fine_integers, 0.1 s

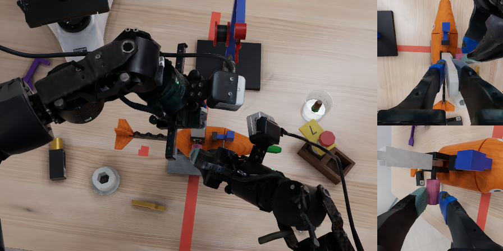R 259 -10 146, 40 70 -59, 6 -66 -75, 15. L 296 -5 214, 1 -41 -91, -100 -4 0, 6. Camera 56 -18 910, 31 4 -95, 12 -99 0
25888,-1026,14586,-22423,1424,-5050,1505,29603,-510,21416,20228,-19515,4351,579

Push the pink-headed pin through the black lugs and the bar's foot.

26478,-840,14657,-22376,1538,-5034,0,29604,-501,21412,20231,-19518,4348,0
